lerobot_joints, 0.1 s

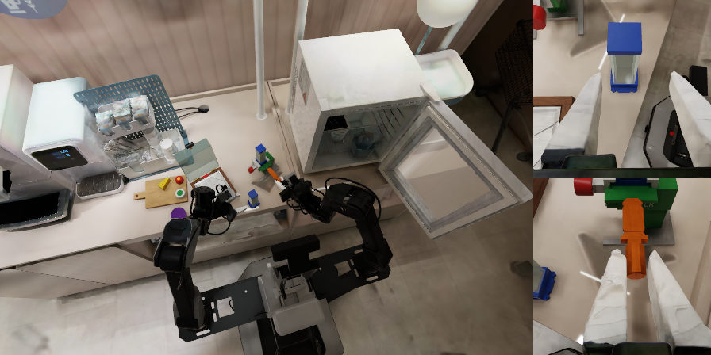R joints 36 123 -31 -69 -14 2, 398 -92 98, 84 33 -43, 37 -93 1, 15. L joints -20 114 -45 -29 -42 33, 343 83 123, 26 -80 -53, -95 -31 -1, 55. Camera -51 93 1136, 41 -12 -90, -28 -96 0
{"right_j1.pos": 36.3, "right_j2.pos": 123.0, "right_j3.pos": -30.5, "right_j4.pos": -69.0, "right_j5.pos": -14.4, "right_j6.pos": 2.2, "right_grip.pos": 16, "left_j1.pos": -20.2, "left_j2.pos": 114.3, "left_j3.pos": -44.5, "left_j4.pos": -28.7, "left_j5.pos": -42.4, "left_j6.pos": 33.2, "left_grip.pos": 56}

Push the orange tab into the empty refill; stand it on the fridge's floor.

{"right_j1.pos": 36.3, "right_j2.pos": 123.0, "right_j3.pos": -30.5, "right_j4.pos": -69.0, "right_j5.pos": -14.4, "right_j6.pos": 2.2, "right_grip.pos": 0, "left_j1.pos": -21.8, "left_j2.pos": 122.3, "left_j3.pos": -47.8, "left_j4.pos": -30.3, "left_j5.pos": -41.2, "left_j6.pos": 34.6, "left_grip.pos": 57}
